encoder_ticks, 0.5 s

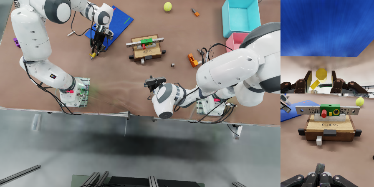R joints 99 10 3 -141 -73 123 147, 74 -54 117, 77 20 -61, 25 -97 0, 1. L joints -26 31 1 -124 1 103 4, 287 397 20, -66 38 -65, -50 -86 1, 40. Camera -246 9 1035, 22 1 -98, 6 -100 0
3175,2160,2084,441,1221,3443,3715,1,1750,2396,2054,642,2061,3225,2090,40

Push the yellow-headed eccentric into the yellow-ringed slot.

3146,2094,2074,384,1225,3488,3687,0,1748,2378,2055,641,2063,3206,2086,0
